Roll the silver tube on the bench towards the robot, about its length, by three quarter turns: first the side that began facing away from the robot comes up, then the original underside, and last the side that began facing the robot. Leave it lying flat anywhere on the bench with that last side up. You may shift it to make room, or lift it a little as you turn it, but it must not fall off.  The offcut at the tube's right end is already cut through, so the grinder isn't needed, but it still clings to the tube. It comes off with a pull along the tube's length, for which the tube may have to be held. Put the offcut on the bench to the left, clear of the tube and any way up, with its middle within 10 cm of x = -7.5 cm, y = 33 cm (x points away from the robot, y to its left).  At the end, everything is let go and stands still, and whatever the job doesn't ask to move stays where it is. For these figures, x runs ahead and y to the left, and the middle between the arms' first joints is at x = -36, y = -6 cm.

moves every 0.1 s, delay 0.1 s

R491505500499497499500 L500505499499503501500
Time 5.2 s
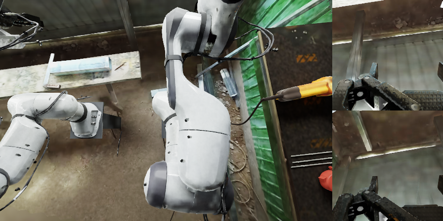C583 R531645362499589545400498502088e513598215 L356647361500590543400500498088e367599213

R482509500499493498500 L500509499499506501500
R472514500498490498500 L499514499498508501500
R470515500498489498500 L499516499498509502500
R469515500498489498500 L499517499497510503500
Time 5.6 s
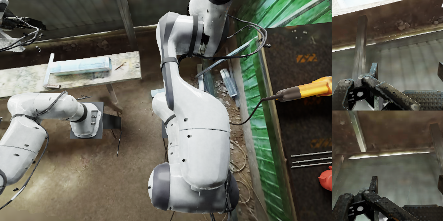C583 R523649362497590542400501491088e516598215 L356651360502591541400499507088e365599213

R469515501498489498500 L499516499498510502500
R470516500498489498500 L499515499498509502500
R469516500498489498500 L499516499498509502500
R469515500498489497500 L499516499498510502500
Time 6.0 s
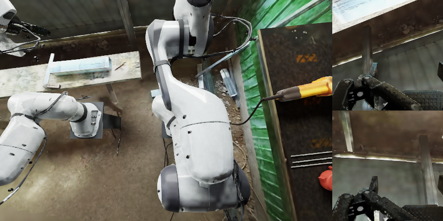C583 R510656362493592539403504474088e522596217 L356658359504593537402496522088e362598215

R469515501498489497500 L499516499498510502500
R470515501498490498500 L499516499498509502500
R470516501498489498500 L499516499498509503500
R469516500498489498500 L498516499498510502500
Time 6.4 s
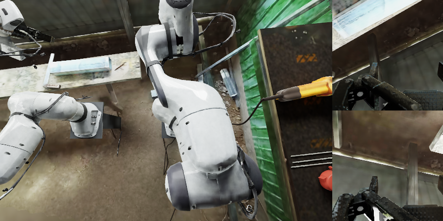C583 R498662361491593534409507459088e526592222 L356665358506594533407494536088e359596217

R468516501498489498500 L499516499498510502500
R469516501498489498500 L499516499498510502500
R470515501497489497500 L499516500498509503500
R469514501497489497500 L499516499497509502500
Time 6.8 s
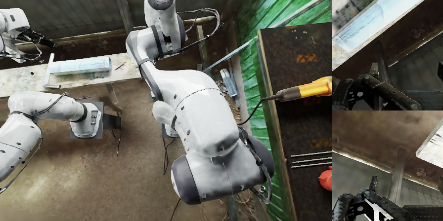C583 R485669361490595530418509444088e529586230 L356671357508595529413492549088e356594219

R468514501498489498500 L499516499497510502500e487495509
R469515500498489498500 L499516499498510502500e486496509
R470516500498489498500 L500516500498509502500
R469515501497489498500 L499517499498509502500
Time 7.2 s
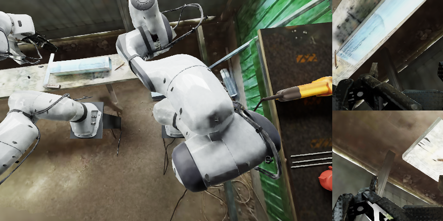C583 R472675361489596525429510430088e528580241 L355678356509597524421492561088e352592223

R469515501497489498500 L498516499498510502500
R469515501498489497500 L499516499498510502500
R468515500498489497500 L499516499498510502500
R469515500498489497500 L499517500498509503500
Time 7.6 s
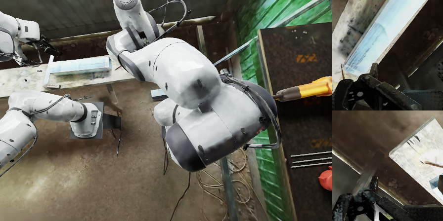C583 R459682361489598520442510419088e524575254 L355685355509598519432492572088e350590227

R470515502497489498500 L499516500498509502500
R470515502498489498500 L499516499498510502500
R469515501498489498500 L499516499498510502500
R469515500498489497500 L499517499498509503500
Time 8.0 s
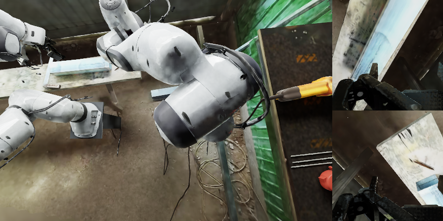C583 R446688361490598514457509410088e517572266 L355691354508599514443493582088e348586233

R470515501497489497500 L499517500498509502500e491494517
R470516502498489497500 L499516500497510502500e490494517
R470516501498489497500 L499516500497510502500
R470516500498489497500 L499516500498509503500
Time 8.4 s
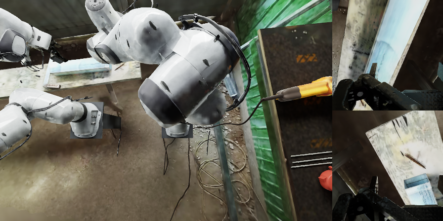C583 R434695360492599510473507404088e509572279 L355698354506599509456494589088e345584239

R471516501497489497500 L498516500498509502500
R472518501497489497500 L499516499498510502500
R471518501498489497500 L499516500498510502500
R473518500498490497500 L499516501498509502500
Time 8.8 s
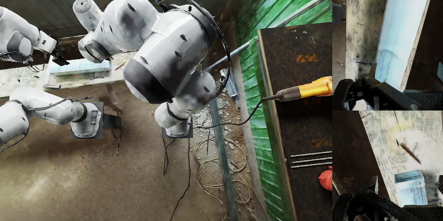C583 R421702360495600505490504401088e500574290 L354705353504600505469496595088e345581247

R477516500498491497500 L499514501498508502500
R484512501498494498500 L498509501499506502500
R488510500499495498500 L499508501499504501500
R490509499499495498500 L499507500499504501500
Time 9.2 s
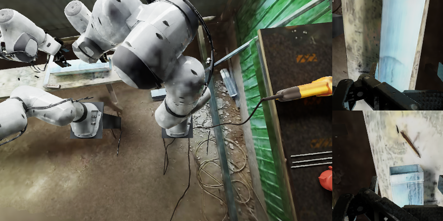C583 R413708360498600502501502400088e493578298 L354710353502600502479498598088e346578254

R490509499499495499500 L500507501499504501500e495499510
R492508501499496499500 L500505502500503501500e495500508
R494506501500497499500 L499504501500502500500
R494505500 L498504500500502501500
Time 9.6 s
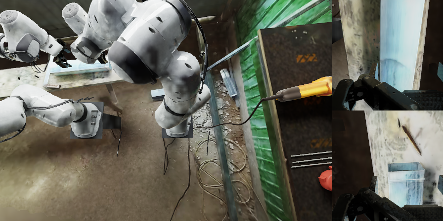C583 R409712359499600501508501400088e490580301 L354712353501600501484499599088e345578257

R496504499500498500500 L499503501
R497504501500498499500 L500503501499502500500
R496505501499498499500 L500503501499502500500
R495506500499498499500 L500504501
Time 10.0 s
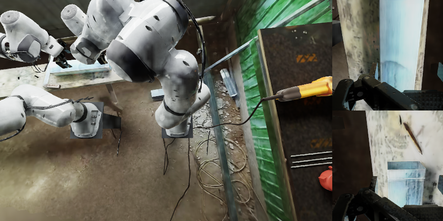C583 R408713359500600500510500401088e489581303 L354714353500600500487500599088e345577259

R497504500 L500502501
hold
hold
hold
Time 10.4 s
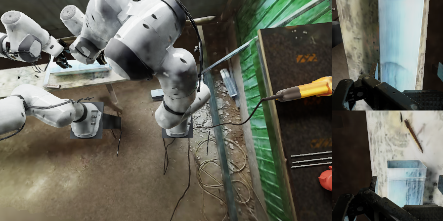C583 R407715359500600500512500401088e487583305 L354714353500600500487500599088e346576261

hold
R500511497 L503511498500502500500
R499523495500501500500 L505522495
R497532495 L504531495
R498529498 L502527498
R499518500 L501519500
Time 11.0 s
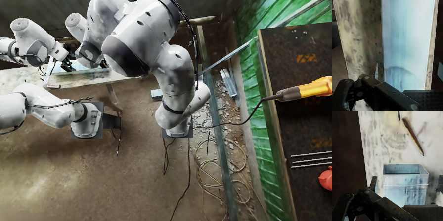C583 R406724357500600499511499401088e484585308 L355723351500600500489500599088e349575270

R499514500 L501515500
R499513500 L500513500
R499514501 L500513500
R499511501 L501511500
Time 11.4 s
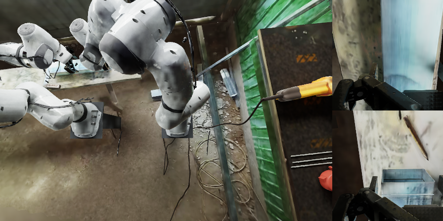C583 R406730357500600499511499401088e482588310 L356729351500600500489500599088e354574281

R499508501 L500509500
R499507500 L500507500
R500505501 L500505500
R500506501 L500506500
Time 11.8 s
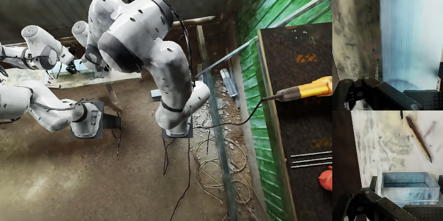C583 R406733357500600499511499401088e480589312 L356732351500600500489500599088e358573287

R499507501 L499507500
R499507500 L500506499
R499503501 L500503499
hold
